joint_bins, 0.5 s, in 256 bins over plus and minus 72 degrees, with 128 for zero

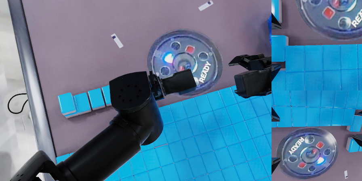R joints -21 -66 58 -106 3 18 29, 407 -275 100, 37 34 -86, 92 0 39, 65. L joints -34 5 -69 -73 -28 57 -61, 395 -36 37, 1 -18 -98, -100 -1 0, 66. Camera 158 64 925, 32 -8 -94, -25 -97 0

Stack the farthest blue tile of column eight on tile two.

128 128 128 128 128 128 128 157 126 128 124 132 136 125 134 151
